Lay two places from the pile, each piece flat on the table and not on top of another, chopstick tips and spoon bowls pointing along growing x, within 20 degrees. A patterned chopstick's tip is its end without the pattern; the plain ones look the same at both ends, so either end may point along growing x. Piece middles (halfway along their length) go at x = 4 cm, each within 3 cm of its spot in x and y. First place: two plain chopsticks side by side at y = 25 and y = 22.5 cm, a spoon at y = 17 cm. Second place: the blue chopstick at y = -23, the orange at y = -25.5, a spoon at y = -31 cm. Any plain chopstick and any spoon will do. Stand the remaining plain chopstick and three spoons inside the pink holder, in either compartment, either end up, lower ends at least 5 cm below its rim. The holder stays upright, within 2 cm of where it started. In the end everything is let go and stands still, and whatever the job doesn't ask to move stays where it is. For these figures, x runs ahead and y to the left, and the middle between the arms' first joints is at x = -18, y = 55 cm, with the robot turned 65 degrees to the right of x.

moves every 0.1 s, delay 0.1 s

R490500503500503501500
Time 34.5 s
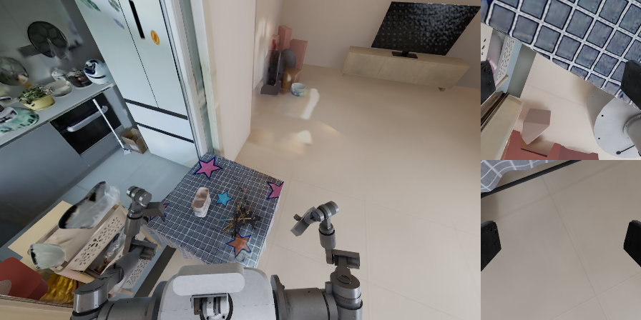C548 R586780361498597526573484567094e617767313 L370778369500600500600500503094e360757321

R478501506501505503500
R464501511501505504500
R454502514501506504500e472500517
R443502518501506504500e465498521
R437501520501506504500
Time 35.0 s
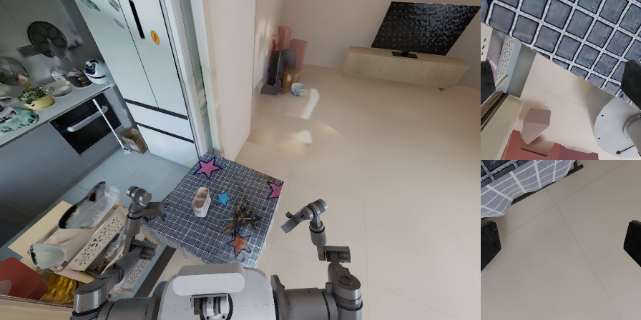C548 R570781365496596527580487558094e607767317 L370778369500600500600500503094e360757321

R433501521501507505500
R433501520501507505500
R433502520501506504500
R432502520501506504500
R433502520501507505500
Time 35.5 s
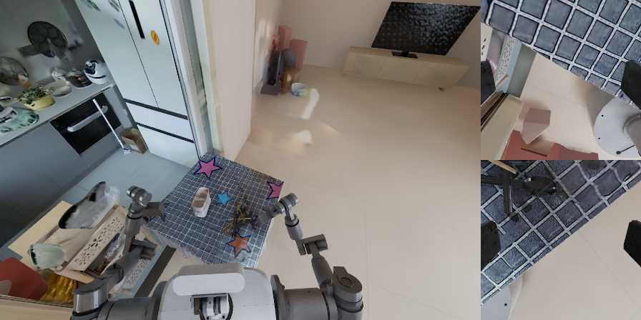C548 R537782375494595530588492546094e582766324 L370778369500600500600500503094e360757321

R434503520501507505500
R442504517501506504500
R450505514501506504500
R466509510500505504500
R478511507500503503500
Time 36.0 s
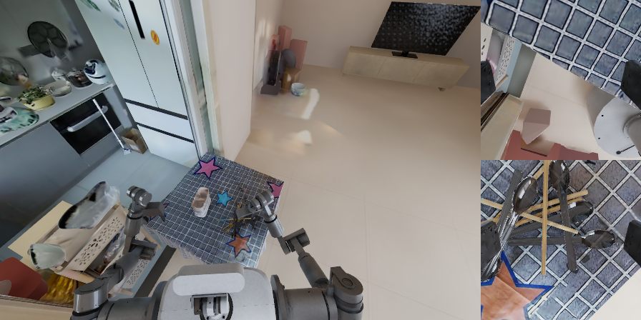C548 R509784384491594532594497534094e562763325 L370778369500600500600500503094e360757321

R489507503
R495502500
R497501499
R497501498
R497500498
R497500498
R498500499
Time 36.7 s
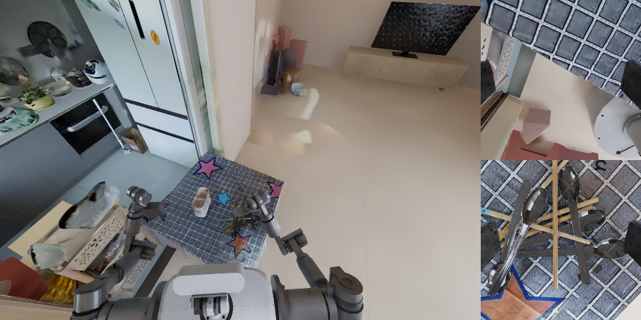C548 R506787386490594533595499532094e559763324 L370778369500600500600500503094e360757321

hold
hold
hold
R499504500500500500460
R498509500500500500460
R497514501500500500460
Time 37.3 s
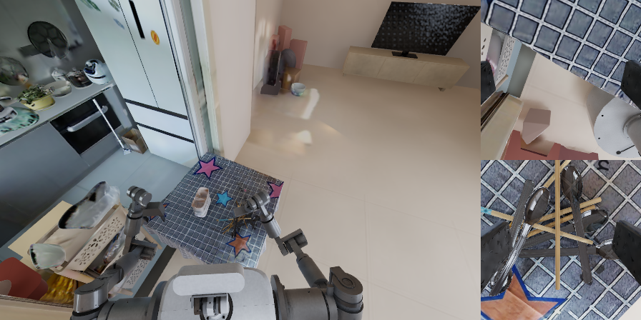C548 R505788386490594533595499532059e559764323 L370778369500600500600500503094e360757321

R497518503500500500463
R498522504500500500476
R498523505500500500491
R498524506
R498523507
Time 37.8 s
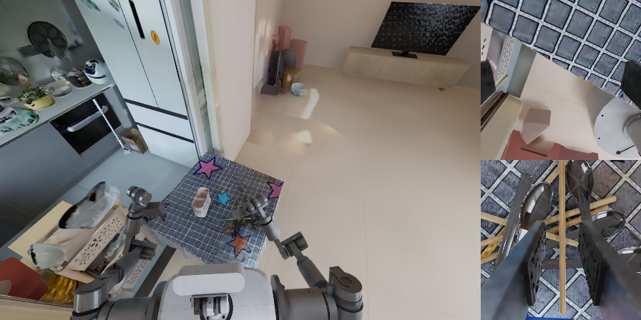C548 R503798388489594533595500532023e560767320 L370778369500600500600500503094e360757321

R498522508e507503499
R498520507e506502500
R499517505
R499514505
R499510503
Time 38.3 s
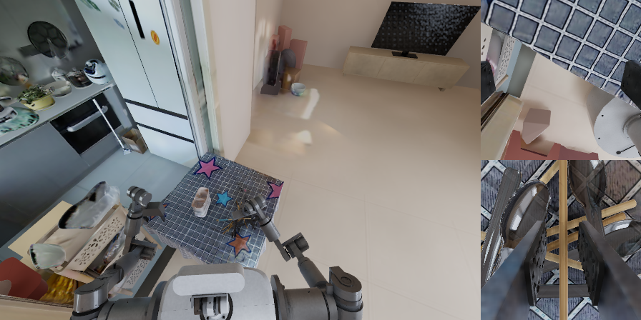C548 R502808391489594533595500532022e562768319 L370778369500600500600500503094e360757321

R500506502
R500503501500500500478
R500501500500500500478
hold
hold
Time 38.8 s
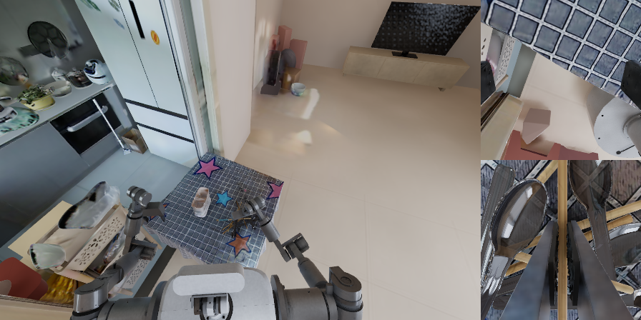C548 R502810392489594533595500532005e562769319 L370778369500600500600500503094e360757321

hold
R500496501
R500492500
R500485500
R500479500
R499474501
R499473501
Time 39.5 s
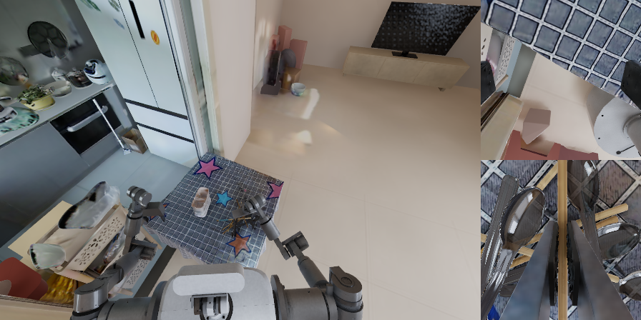C548 R503804392490594533595499532005e561767321 L370778369500600500600500503094e360757321

R500484501e502492510
R500495500e504497505
hold
hold
hold
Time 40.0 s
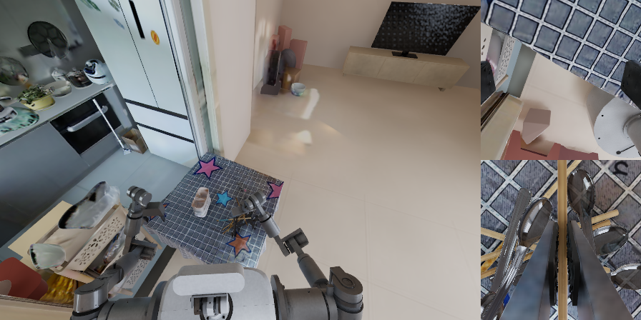C548 R502798392489594533595499532005e561764324 L370778369500600500600500503094e360757321

R496495495500492501496
R491491490500485501496
R484494481500481502496
R478499473500478502496
R471503464501477503496
R467504458503476504496
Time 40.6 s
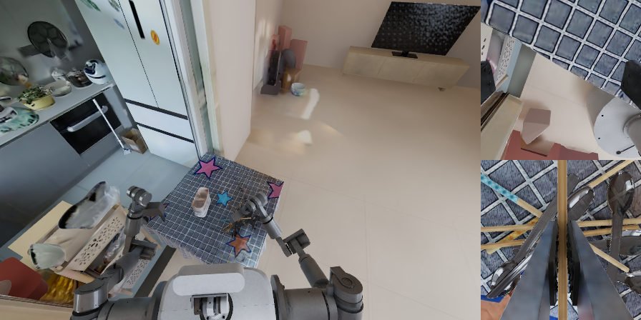C548 R494796382477593528580502560005e563766322 L370778369500600500600500503094e360757321

R463506453504476504496
R461508451504476503496
R461511451504479503496
R461512452504481504496
R466517458503487503496
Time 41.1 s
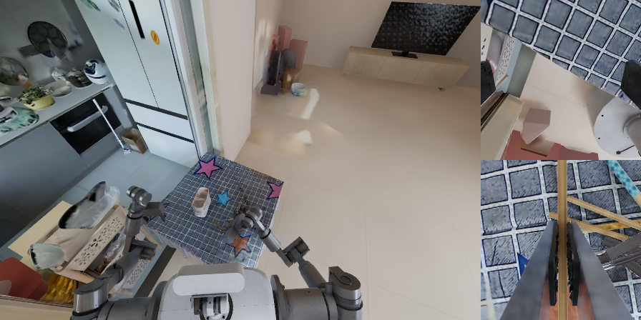C548 R476800357461590521548500588005e563773312 L370778369500600500600500503094e360757321

R472521464502493502496
R483525477501497501496
R492528489
R497522496
R499516498
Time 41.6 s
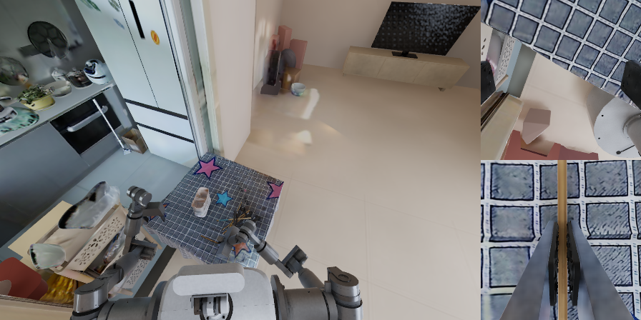C548 R466812344456588519539499592005e563779302 L370778369500600500600500503094e360757321

R500508499500500499514
R500503500500500499512e502499503
R500500500500500500500
R500500500
R496506497
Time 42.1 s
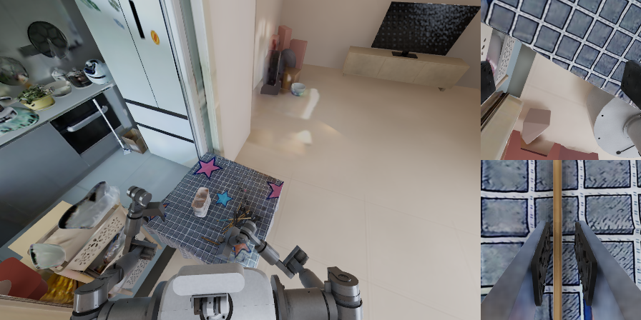C548 R466813344457588520539499592017e564780302 L370778369500600500600500503094e360757321

R499502498
R498507495
R500503497e499499501
hold
hold
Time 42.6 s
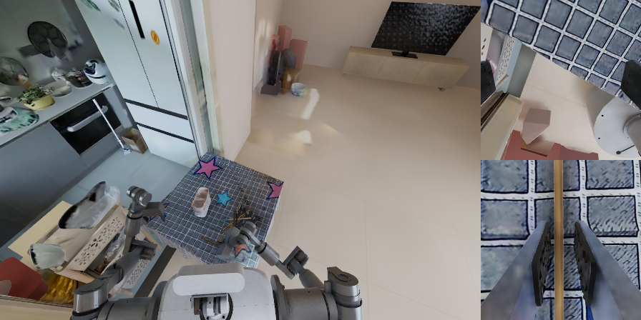C548 R466814344456588520539498592017e564780302 L370778369500600500600500503094e360757321

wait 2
R501489499
R502478499
R508465503498504498500
R513456507495508498500
R522462517490522496505
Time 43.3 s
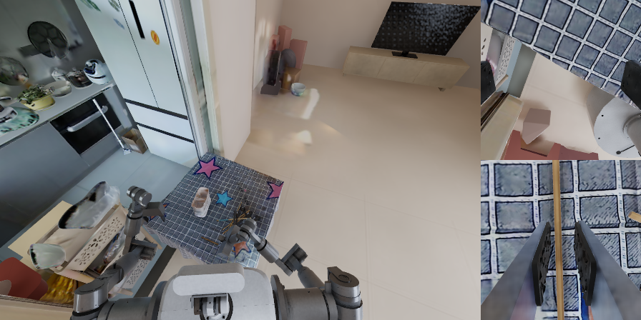C548 R470802345460590519545502589017e559776307 L370778369500600500600500503094e360757321

R530473524486536493505
R530482525487540493500
R528488525488541493500e480478520
R526493523491542492500e483478519
R524494523494541491500
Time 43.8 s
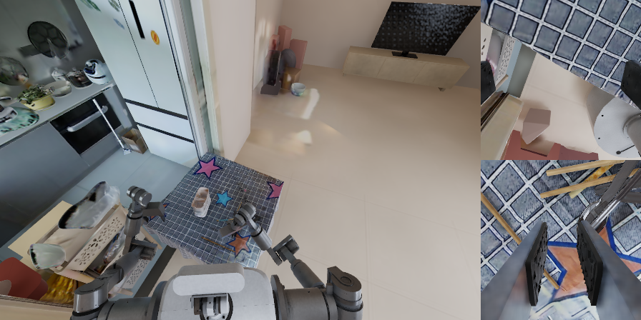C548 R484793357484597518591508541021e548767315 L370778369500600500600500503094e360757321

R517501516496536493500
R511507512498531494500
R505506505499516496500
R500501501500504499500e501497504
Re504499505
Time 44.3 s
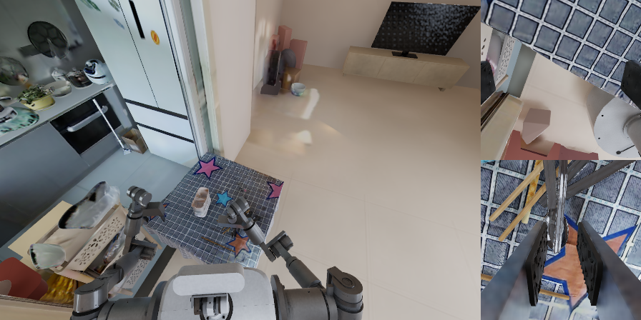C548 R490794363503599517600499490021e540761317 L370778369500600500600500503094e360757321

hold
hold
hold
R501509501
R501518501
R501525502500501500500
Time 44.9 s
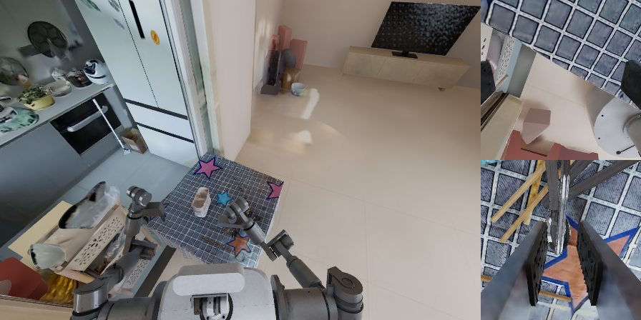C548 R490796364503598517600499490021e542761318 L370778369500600500600500503094e360757321

R501528503
R502525503e513505501
R501521503e513503505
R502514504
R501510502
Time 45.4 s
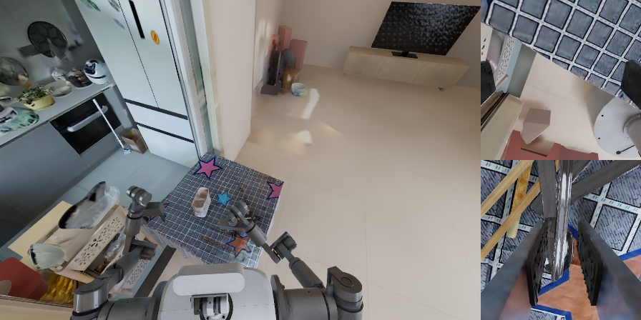C548 R490809365503598517599499489021e546765316 L370778369500600500600500503094e360757321

R500506500
R500504500
R500502500500500500479e505498506
R500500500500501500479e504497506
R501499501500500500491
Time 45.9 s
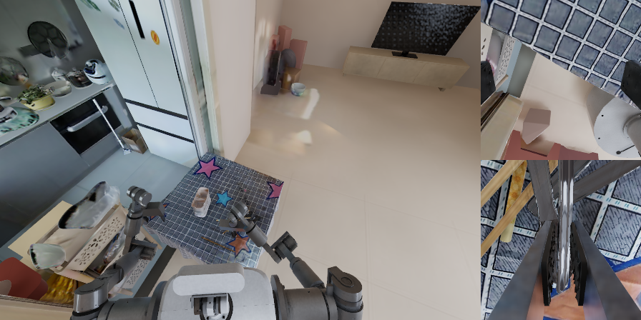C548 R490811365503599517599499489010e548765317 L370778369500600500600500503094e360757321

R500500500500500500491
R500500500500500500491
R500496500
R500492500
R500485500
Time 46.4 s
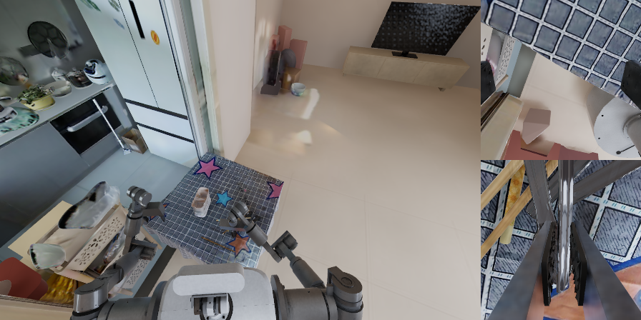C548 R491810366504599517599498489010e548765318 L370778369500600500600500503094e360757321

R500479501
R499475501e499487515
R499473500e499486516
R500484501
R501496501
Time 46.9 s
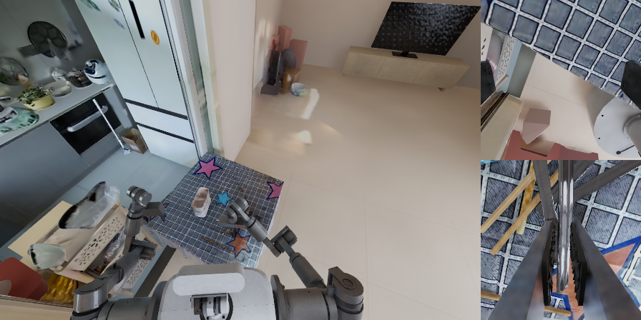C548 R491799366503598517599498489010e547760323 L370778369500600500600500503094e360757321

hold
hold
R498489500500502501491
R495479501500504503491
R482470504501512511491
R470466506502520517491
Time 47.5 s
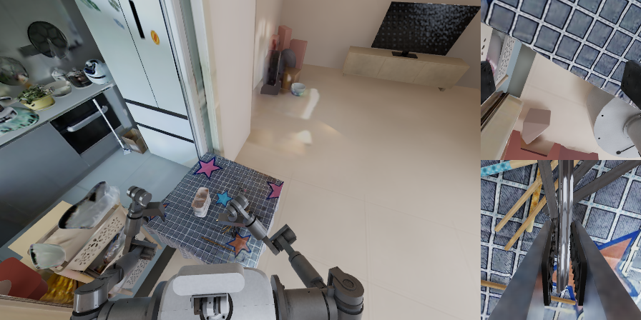C548 R489793366500599517598503483010e545758324 L370778369500600500600500503094e360757321

R459464511500527523491
R452463515498531527491
R452461520495531529491e482491496
R454459523493530529491e486490499
R460457529490529529491
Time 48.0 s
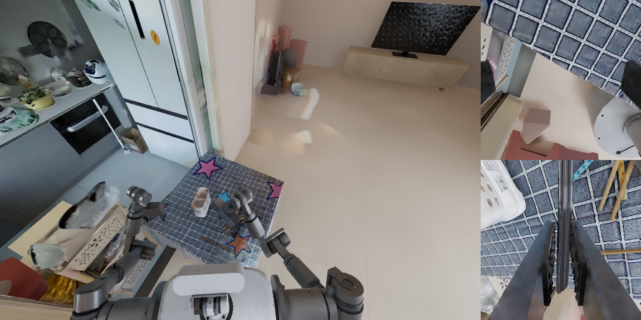C548 R466773373465591521565539435010e535754320 L370778369500600500600500503094e360757321

R464456530488528530491
R469457533486526530491e494490504
R473459535484525530491e500491507
R479463539481523530491
R480467538479521531491
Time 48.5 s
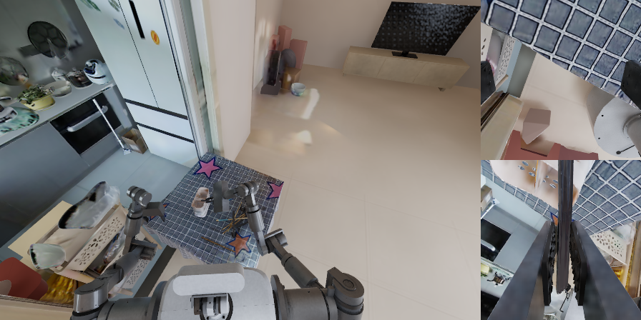C548 R448752390432569524500533406010e530749321 L370778369500600500600500503094e360757321

R470477537479518530491
R461486536480515528491e502493507
R454509523489508515491e504495508
R450529511498502503491
R467548502
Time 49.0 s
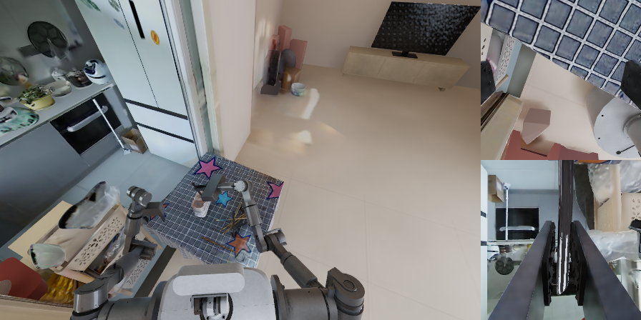C548 R428747406415546526469496405010e529746322 L370778369500600500600500503094e360757321

R486558499
R497557498e511518494
R502548498e514516497
R505536500
R504526499
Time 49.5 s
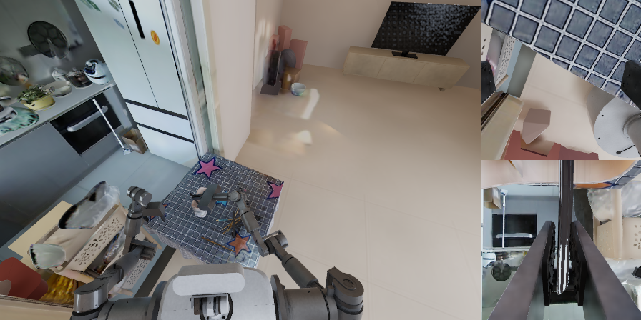C548 R422774405415546526469497405010e531751320 L370778369500600500600500503094e360757321

R502512499499500500514
R500503500499500500514
R500500501500500500506
hold
hold
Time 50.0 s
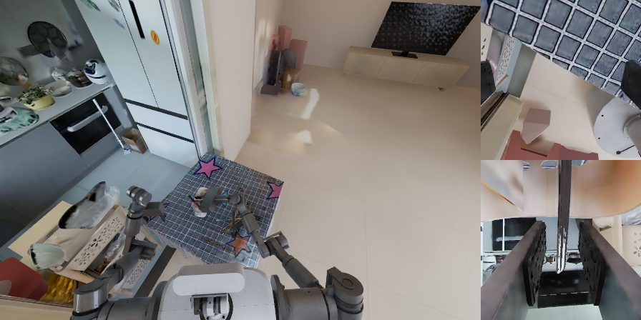C548 R423778405415546525470496405023e532753319 L370778369500600500600500503094e360757321

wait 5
R507492498
R514485495
R526481491
R536479487e527520497
R549490484507495492500e539521503
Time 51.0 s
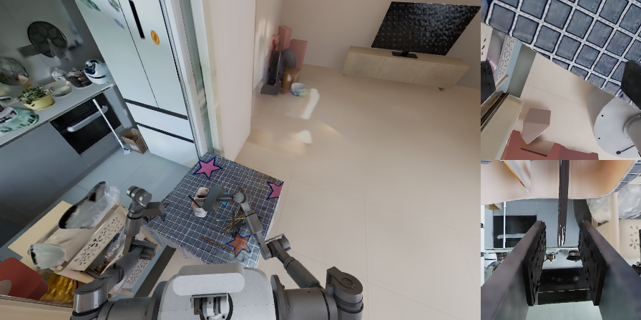C548 R431770403415546526469496405023e537757318 L370778369500600500600500503094e360757321

R558501481515491483500
R555510482519486476500
R549516484521482471500
R544516487521479470505
R540515488520477470505
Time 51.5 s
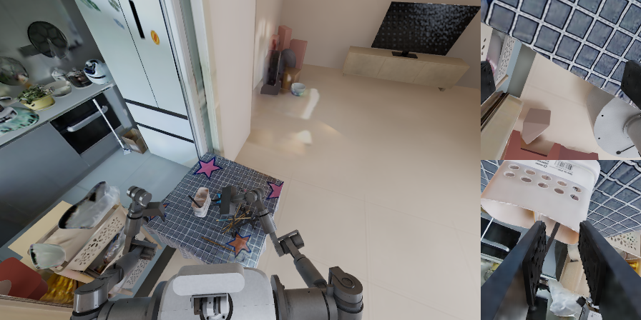C548 R457773394430567524499533406025e555761324 L370778369500600500600500503094e360757321

R537515490518475471500
R535515490515473471500
R533515491513472471500
R530514492511471472500
R527514493508470472500e491481513
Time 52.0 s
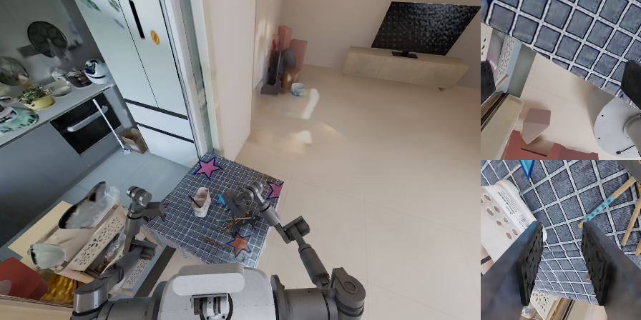C548 R476781389461589521563543436028e562751336 L370778369500600500600500503094e360757321

R525514494506469473500e484484509
R520517494503469474500
R518518496501468473500
R511519499500476481500
R504520502500486488500e481502494
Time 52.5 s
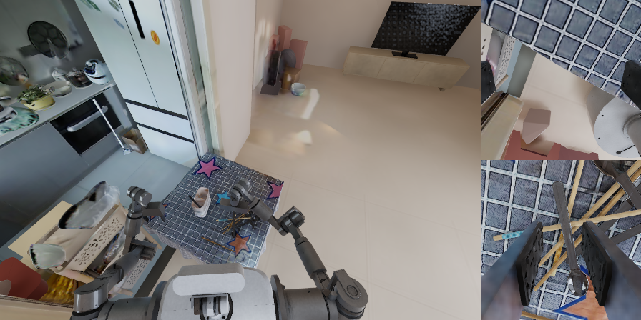C548 R488791387496598517599506488028e556741342 L370778369500600500600500503094e360757321

R502512501500493494500e486506492
R499503498
hold
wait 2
R498508503500498501500
R496517507500496501500
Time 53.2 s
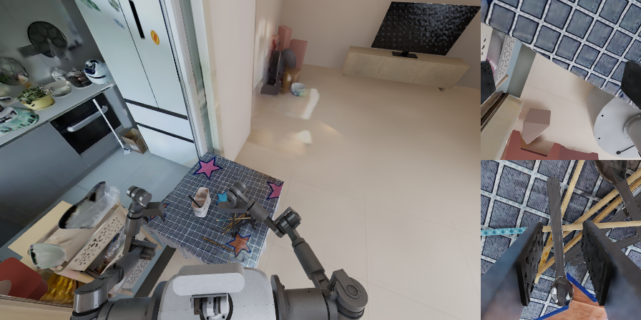C548 R488795387502599517600499498028e552742340 L370778369500600500600500503094e360757321

R497523508500496501500
R498526507500496501500e494514488
R499524504e492515487
R499521502
R499514502
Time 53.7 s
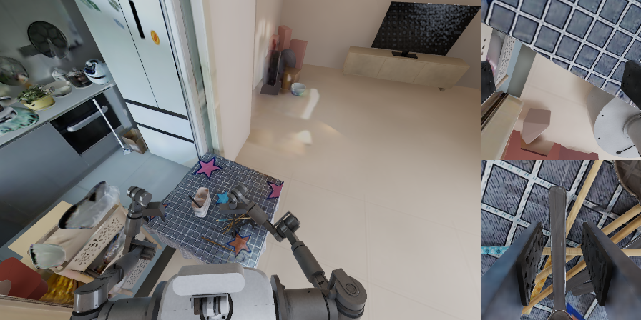C548 R488807391499599517600500503028e551747337 L370778369500600500600500503094e360757321

R500510501
R500506500
R500503500e494505494
R500501501500500500472e494504495
R499501499500501500472
